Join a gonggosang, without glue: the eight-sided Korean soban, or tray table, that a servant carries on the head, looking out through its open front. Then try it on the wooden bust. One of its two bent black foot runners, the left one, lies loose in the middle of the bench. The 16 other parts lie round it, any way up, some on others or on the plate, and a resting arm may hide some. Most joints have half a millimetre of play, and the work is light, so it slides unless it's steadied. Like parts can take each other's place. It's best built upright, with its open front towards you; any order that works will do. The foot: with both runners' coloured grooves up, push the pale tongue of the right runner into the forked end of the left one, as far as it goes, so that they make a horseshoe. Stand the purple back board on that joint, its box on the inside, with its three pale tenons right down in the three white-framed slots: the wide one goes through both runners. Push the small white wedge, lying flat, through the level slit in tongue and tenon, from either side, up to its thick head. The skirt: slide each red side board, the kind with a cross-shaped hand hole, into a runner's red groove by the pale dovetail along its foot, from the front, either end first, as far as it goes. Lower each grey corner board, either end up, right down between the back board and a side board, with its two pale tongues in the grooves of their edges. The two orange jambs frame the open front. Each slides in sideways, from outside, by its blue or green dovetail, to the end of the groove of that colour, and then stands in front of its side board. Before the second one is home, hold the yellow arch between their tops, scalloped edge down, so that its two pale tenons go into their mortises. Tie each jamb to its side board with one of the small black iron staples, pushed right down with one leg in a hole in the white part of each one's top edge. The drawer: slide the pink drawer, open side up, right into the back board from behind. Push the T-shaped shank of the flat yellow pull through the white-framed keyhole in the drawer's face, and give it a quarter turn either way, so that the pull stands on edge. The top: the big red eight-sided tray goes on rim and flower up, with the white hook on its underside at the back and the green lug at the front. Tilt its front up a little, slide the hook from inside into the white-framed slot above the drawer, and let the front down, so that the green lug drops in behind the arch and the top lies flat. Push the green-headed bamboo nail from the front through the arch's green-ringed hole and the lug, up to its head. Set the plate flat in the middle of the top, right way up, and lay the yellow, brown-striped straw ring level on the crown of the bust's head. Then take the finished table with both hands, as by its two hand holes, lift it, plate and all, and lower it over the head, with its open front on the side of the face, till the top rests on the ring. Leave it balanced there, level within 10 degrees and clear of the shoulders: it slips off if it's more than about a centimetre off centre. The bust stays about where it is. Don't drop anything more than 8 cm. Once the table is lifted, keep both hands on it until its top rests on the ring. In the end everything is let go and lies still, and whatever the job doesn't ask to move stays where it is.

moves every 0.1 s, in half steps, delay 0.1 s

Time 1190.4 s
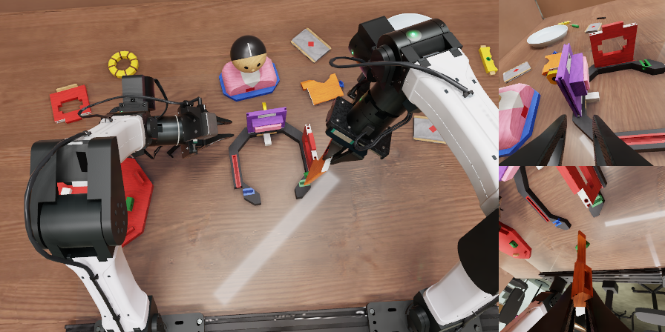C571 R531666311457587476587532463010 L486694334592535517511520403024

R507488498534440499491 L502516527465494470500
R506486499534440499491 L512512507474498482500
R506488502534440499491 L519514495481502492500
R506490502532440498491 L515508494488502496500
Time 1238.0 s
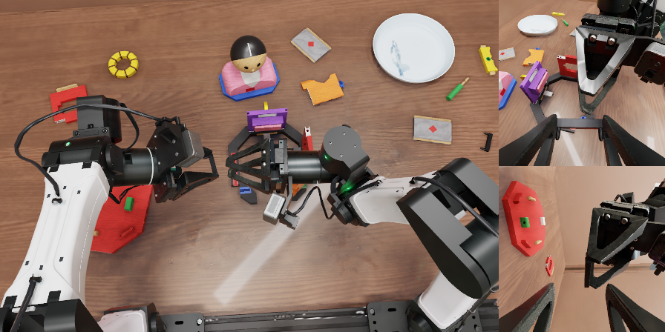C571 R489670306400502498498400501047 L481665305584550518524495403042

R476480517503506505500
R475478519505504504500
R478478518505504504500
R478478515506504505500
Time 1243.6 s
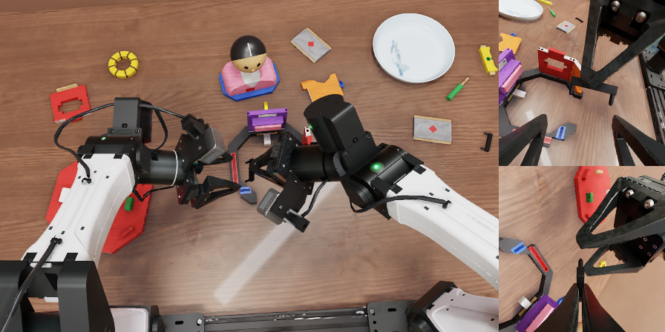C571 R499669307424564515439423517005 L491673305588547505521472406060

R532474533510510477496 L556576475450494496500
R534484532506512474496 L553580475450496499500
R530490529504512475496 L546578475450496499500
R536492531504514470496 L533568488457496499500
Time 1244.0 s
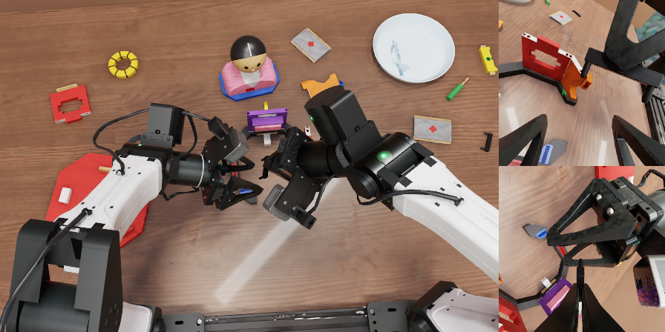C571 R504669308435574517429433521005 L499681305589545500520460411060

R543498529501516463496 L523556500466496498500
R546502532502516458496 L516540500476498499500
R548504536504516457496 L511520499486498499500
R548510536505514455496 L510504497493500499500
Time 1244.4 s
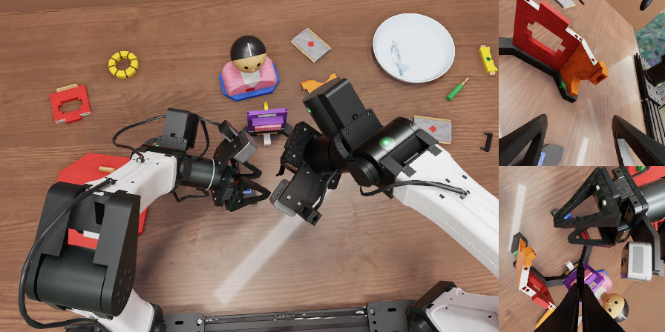C571 R512669310455587520418451530005 L503691306589544494522445419060

R549514534506512454496 L508504496
R545520530506508451496 L508504496
R542524528506506451496 L508504496
R534530527505508453496 L507504498
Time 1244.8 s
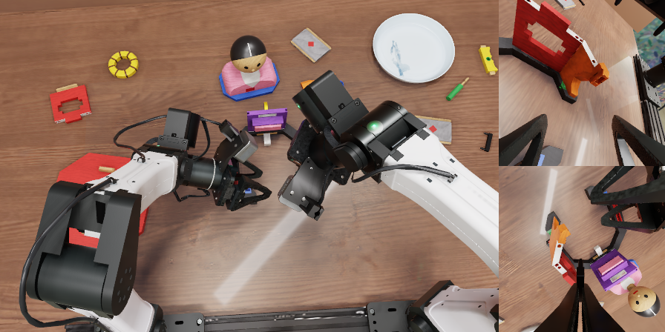C571 R520673312480596521411473536005 L503691306590544494522444420060

R530530526504510457496 L504504498
R521522525503510467496
R514520521504508472496
R509516517503508477496
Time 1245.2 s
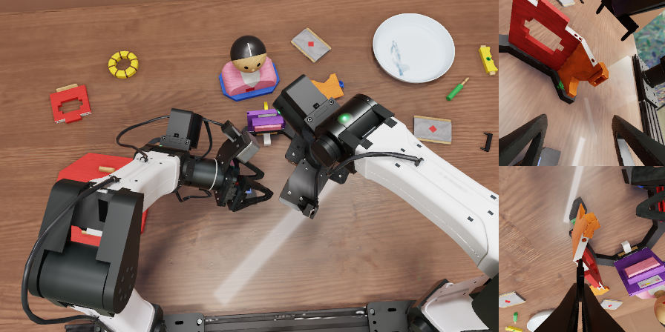C571 R524678314502598521408493539005 L504691305590544493522443421060

R504516514502506481496
R502514514502504488496
R497514513501502493496
R497516510
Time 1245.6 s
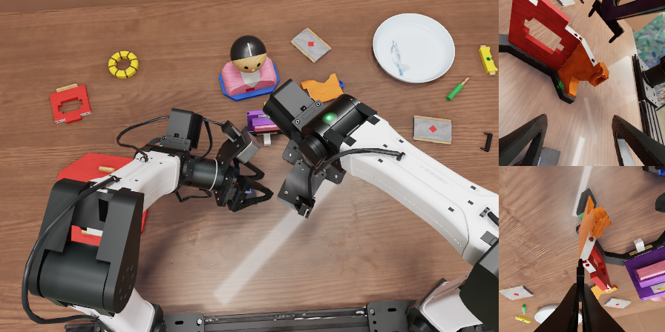C571 R525681315511597522409500542005 L504691305590544493522443421060

R494520508
R494518508
R496518505
R499516502495500496496
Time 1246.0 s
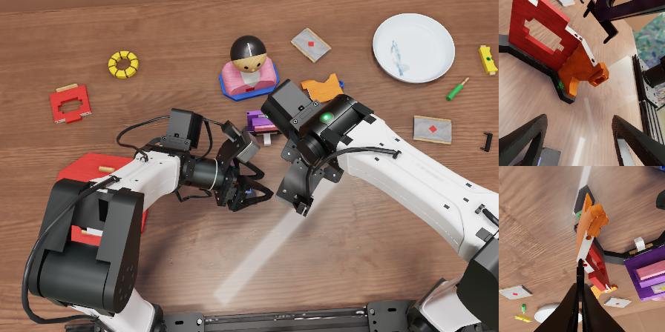C571 R525682316511597523409500542005 L504691306590544493522443421060

R500516500495500496496
R500516500495500496496
R500514500495498496496
R499512502
R499506502
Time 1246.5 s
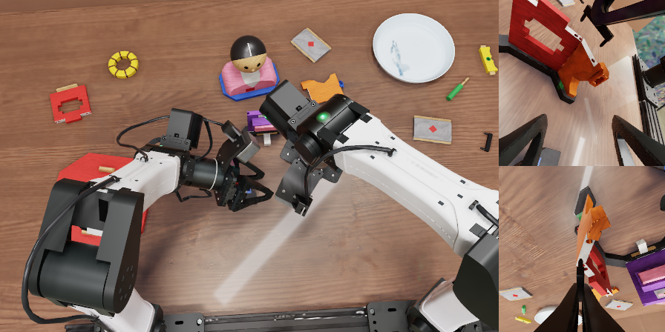C571 R525683316512597522410502543005 L504691306590544493522443421060

hold
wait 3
R496500499501502498496
R490502497504506498496
R487502494505508497496
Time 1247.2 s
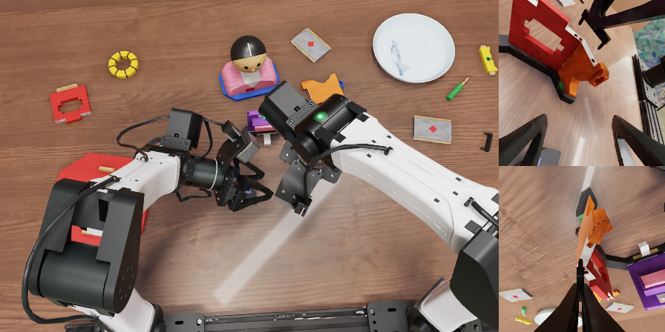C571 R525684316513597521409503542005 L504691306590544493522443421060

R485502493507512498496
R491498498506510499496
R496496502506510499496
R499494504504508501496
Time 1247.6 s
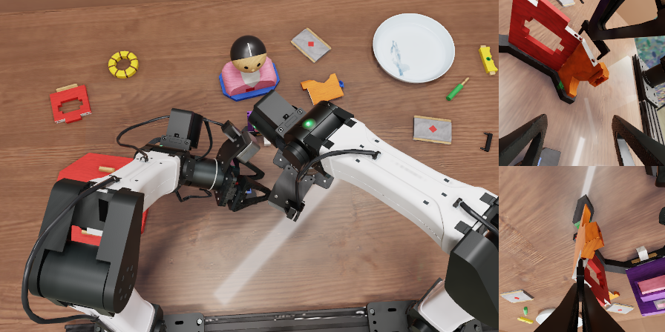C571 R523686314515597522410504544005 L504691306590544493522443421060

R499494504503506500496
R498494503
R498494503
R498494503
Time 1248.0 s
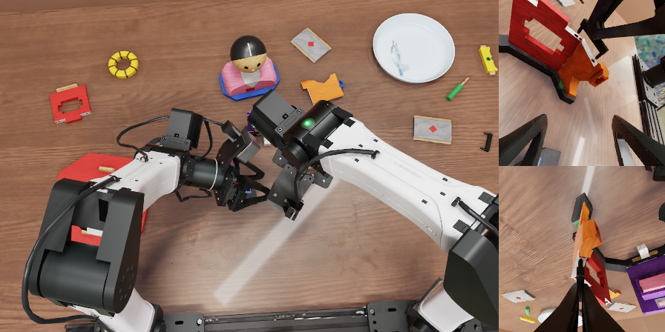C571 R523686315515596522411504546005 L504691306590544493522443421060

R499496502
hold
hold
hold
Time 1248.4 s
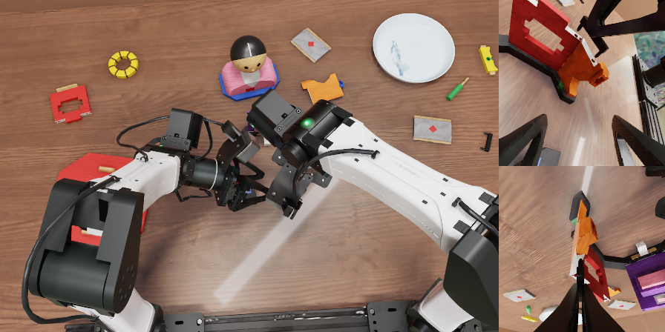C571 R522685315515596523412503547005 L504691306590544493522443421060

R501502498
R500504497497498500496
R500508497
R500512497
R502516497
R504520495
R504518495
R506520492
R507518491
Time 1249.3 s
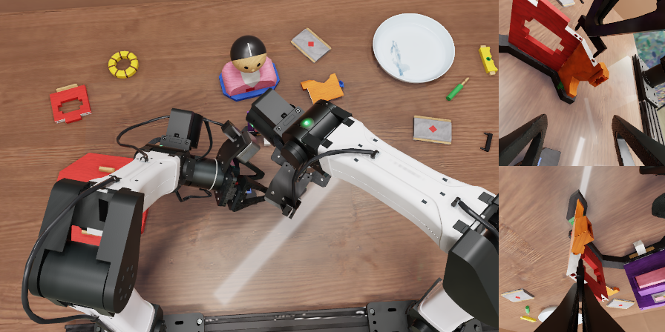C571 R522685316515596524412502547005 L504691306590544493522443421060

R507518491
R507518491
R507518491
R506518492
R505512494
R502506497
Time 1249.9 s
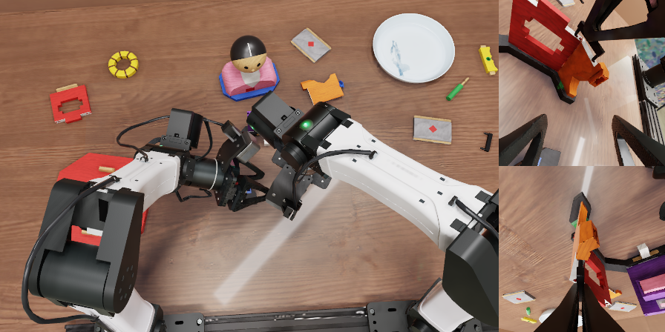C571 R522687315516596523412503547005 L504691306590544493522443421060

R502506497
R502506497
R499504494
R496504492499498502496
R496504492
R498504493
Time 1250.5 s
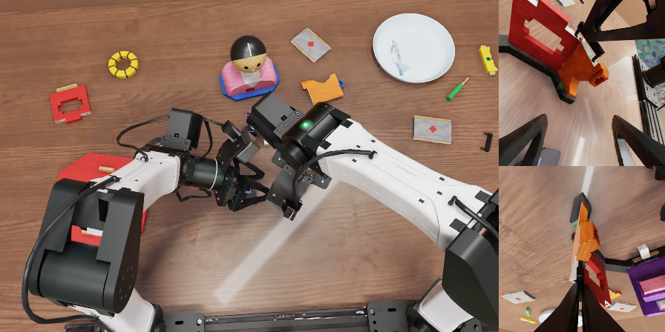C571 R523687315516596522412504547005 L504691306590544493522443421060

R495496496
R495494496
R495494496
R495496496
R495496496
R497496498
R497496498
R497496498
R498496499
R498496499
R498496499
R500496500
R500496500
R500496500
R500496500
R500496500
R500496500
R502496501
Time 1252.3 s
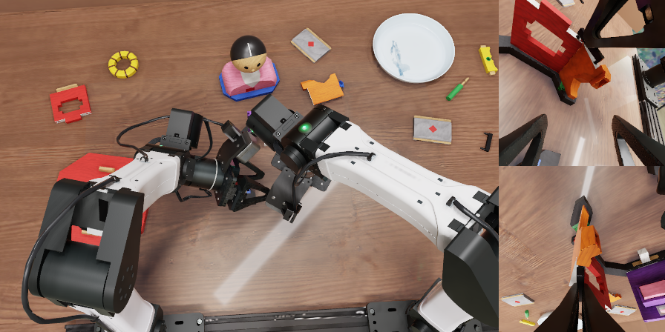C571 R522688314515596522411503546005 L504691306590544493522443421060

R502496501
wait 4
R502506501502500497496
R500512500
R501512498
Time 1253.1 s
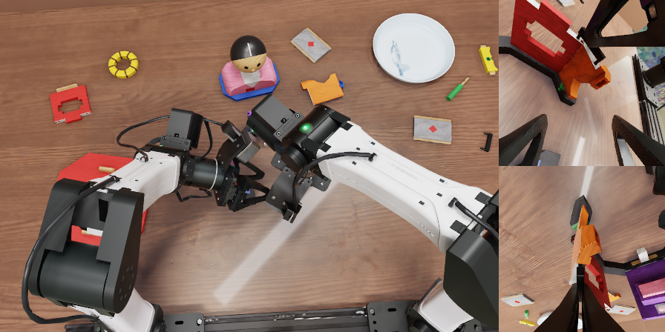C571 R522687314515596522411503546005 L504691306590544493522443421060

R501514498
R502516501
R502514501
R502512501
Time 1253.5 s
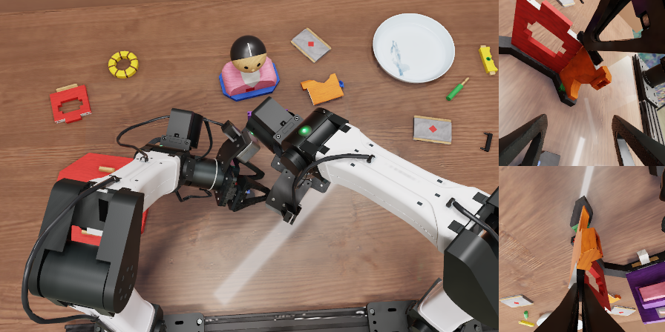C571 R522689314515596522411503546005 L504691306590544493522443421060

R500510500
R502508501
R502508501
R502508501
R502508501
R503508500
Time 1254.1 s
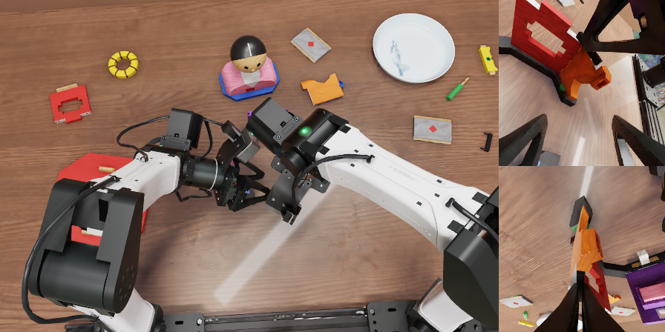C571 R522689314515596523411503546005 L504691306590544493522443421060

R503508500
R501508498
R501508498
R501508498
R502504501
R503500502500500500496
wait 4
R494488511503500502528
R485478519507500508528
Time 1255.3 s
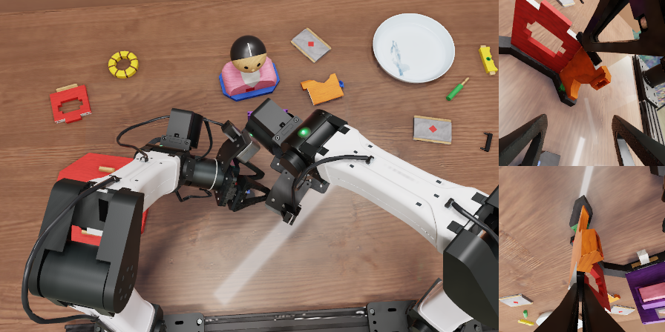C571 R522689314515596524411503545009 L504691306590544493522443421060

R487472510505500504519 L483496512505488507533
R490466503503500502500 L467492522508476512533
R487454500 L442496525506462518516
R482444503505500507500 L423500523501454521500
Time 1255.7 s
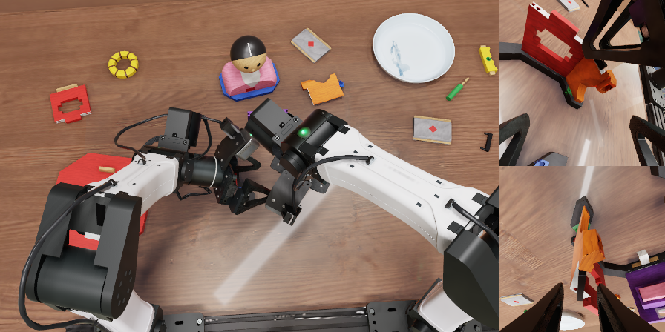C571 R522688313516596523411504545032 L502690308589546500527448419092

R479434504507500508500 L409512522494452523500
R479430504508502509500 L404518521491454524500
R479436504510502510500 L420516513492462519500
R497434508505498507500 L425510517496468518500
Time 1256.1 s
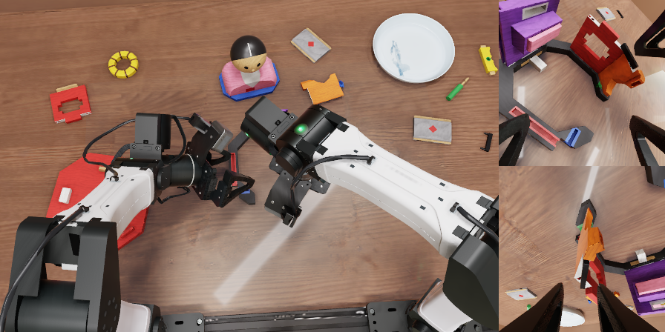C571 R521684311517596521410506544032 L491690314582554520549452427092

R517430508502496501500 L426502523500472516500
R525424510498492499500 L417494534505472517500
R520432513502492501500 L434488532509478515500
R523436516493494502500 L430490534509478515500
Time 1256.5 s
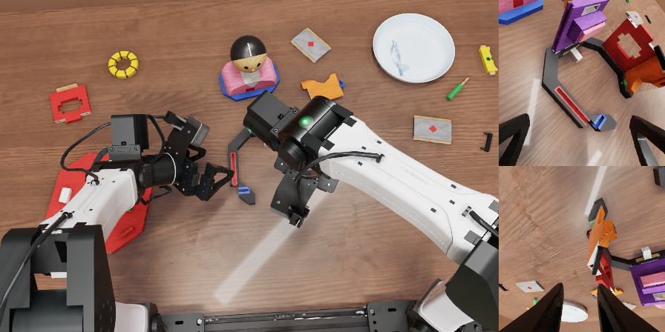C571 R524679310521596518410511542032 L481692317575560529562454436092

R528438512483496505500 L421496532506476515500
R532438515478498505500 L407504533503472518500
R516460512482498506500 L430504524502480514500
R500470528487502513500 L432504525502480514500
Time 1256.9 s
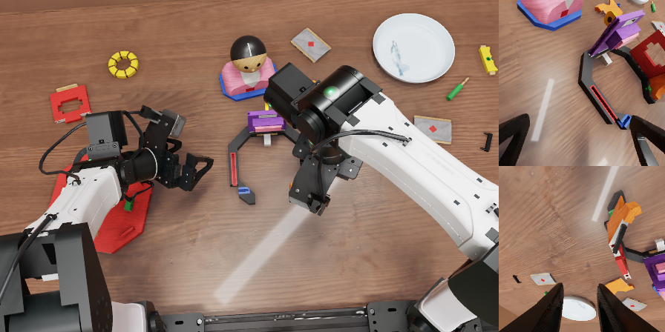C571 R532669311523597509411518541032 L469692323566563541573460445092

R496472540491508518500 L425504527503478515500
R499466553493516522500 L409504535505474517500
R496470540495512519500 L426504528503480515500
R491476549498512522493 L426504528502480514500
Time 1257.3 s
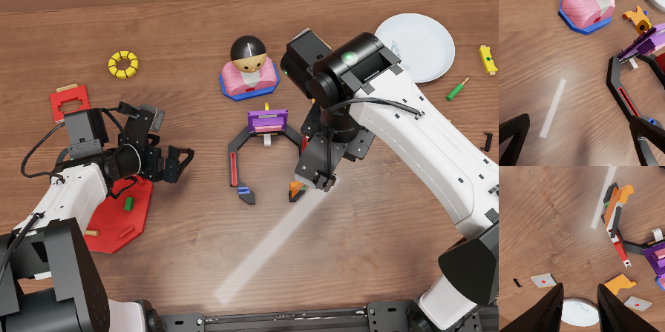C571 R533666316517598503412514546032 L459692327557566548581464454092

R487478561500514526493 L418504529502476514500
R489478578500518528500 L404504534502472514500
R491484557501512521500 L427504524501478511500
R490488558500512523500 L427502524500478513500
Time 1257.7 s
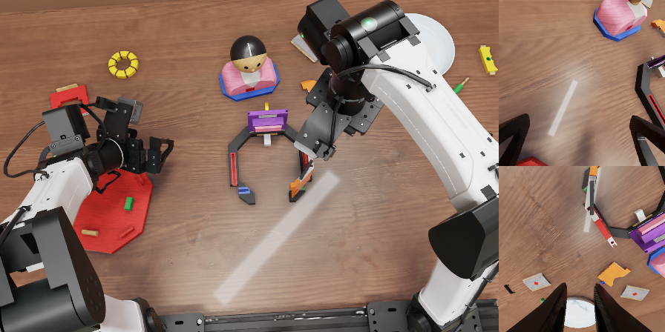C571 R533664325508600502416506554026 L450693331549568554587469461092

R490488571500512526500 L420504526500474513500
R493490589502516530500 L403502533502470514500
R496496560501510521500 L427504521498476512500
R492498558500508523500 L427504521498476512500
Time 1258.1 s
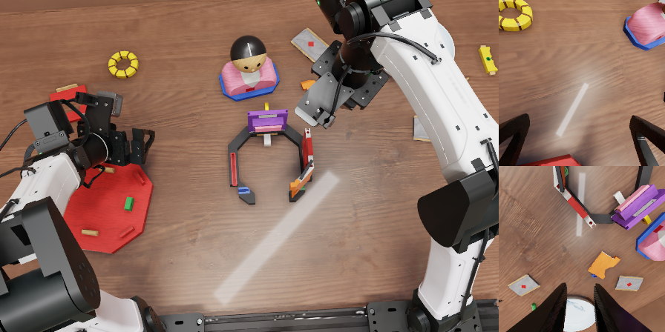C571 R533664338497600503421496562026 L438693336538570560593474472092

R490496571502510527500 L419504525500472513500
R492502588502512532500 L400504530502466514500
R497504562500508523500 L424504519498474512500
R492508558500506526500 L427504518497474510500
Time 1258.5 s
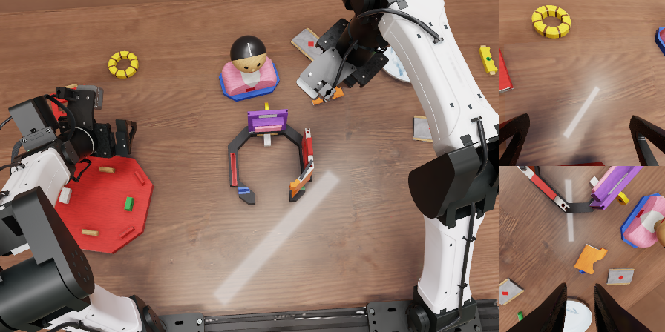C571 R533665348487599505426488566026 L429694340528571565596479481092

R488506567504506531500 L420504523500470513500
R488512580503508535500 L404504528502464514500
R494536575496508537500 L398506526499460514500
R493552561489508540500 L396508525498456516500
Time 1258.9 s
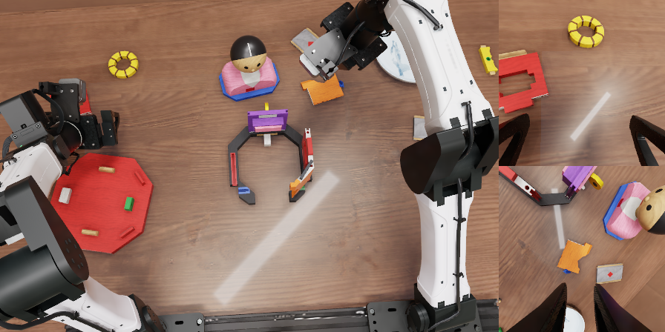C571 R533669360474596506433477570026 L418695345514571569599486494092

R488548541487504536500 L407506521499460514500
R482532529486504540500 L409506517499456517500
R482520516485504544500 L407506521501452518500
R484510488477504545500 L416506515499452517500
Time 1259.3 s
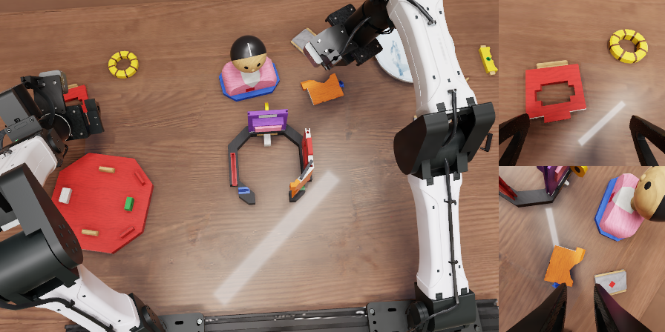C571 R534678367462592500439474575026 L408696350499571570599492509092

R487504464467506545500 L431508509499456514500
R485510448461506543500 L471516505497472508500
R484498446465508541500 L507524508496490502500
R484484446465512538500 L513520506
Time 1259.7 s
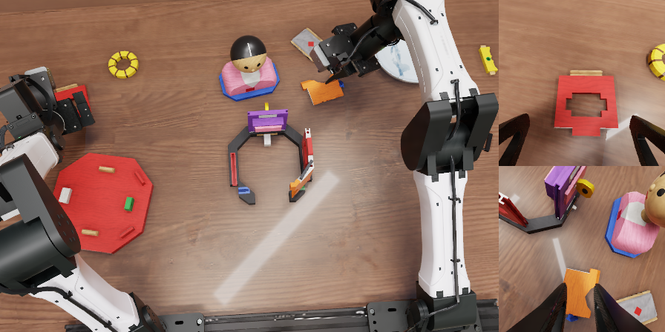C571 R533687361444581482448482583026 L399698353481570569596499528092

R484464456471518536500 L504512501
R483458466474522536500 L492508497497494500500
R484460469472526532500 L491506495497494500500
R478472483475530534500 L491506495499494502500
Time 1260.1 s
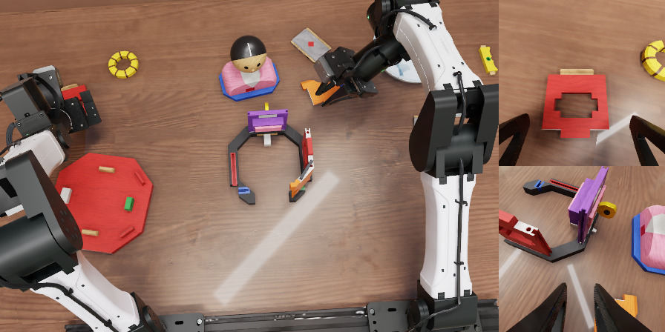C571 R532691352434569470454494589026 L401699354482571569596498527092

R475482493479534537500 L491506495499494502500
R470490502484536543500 L492506497
R471490508487538548500 L495506496
R470488502489538550500 L497504498
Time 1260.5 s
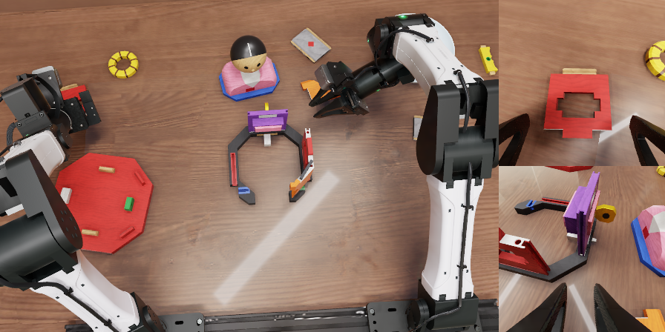C571 R529696349421555473467498594026 L401699354481571568596499528092

R472480496487534548500
R479464494485526542500
R482458494484520536500
R485458496491516531500
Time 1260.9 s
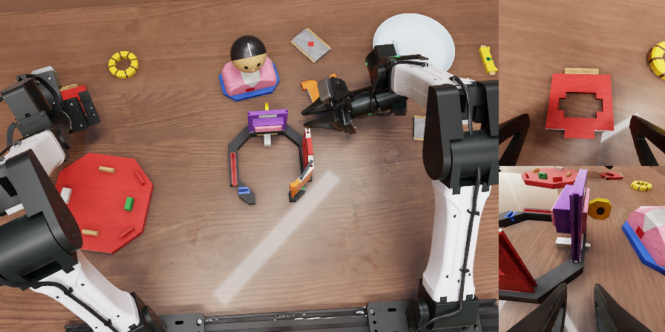C571 R525704347408537487484494598026 L400700354480571568596499529092

R489462494489514527500
R492460497488510521500
R491458495489504514500
R488456498494502511500
